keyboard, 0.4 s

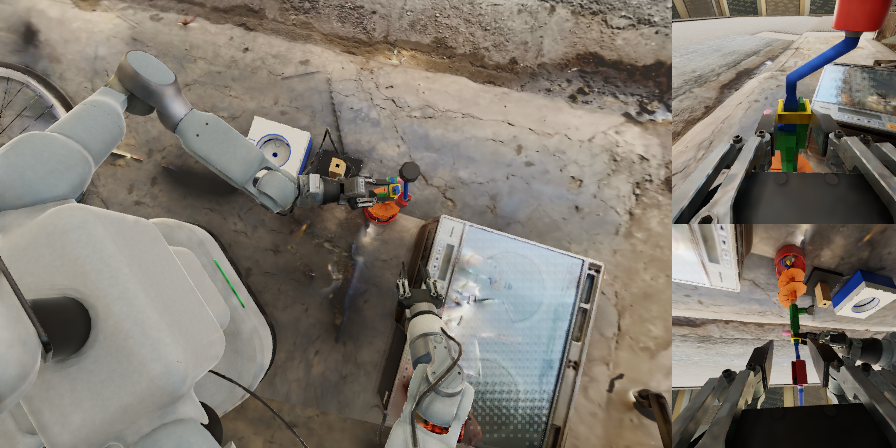R 169 836 -5, 0 71 70, -100 0 0, 39. L 142 924 183, 96 26 5, 5 0 -100, 33. Camera 1253, 0 99 11, 100 0 0

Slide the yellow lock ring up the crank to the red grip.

L> r22 w3 i1 x33
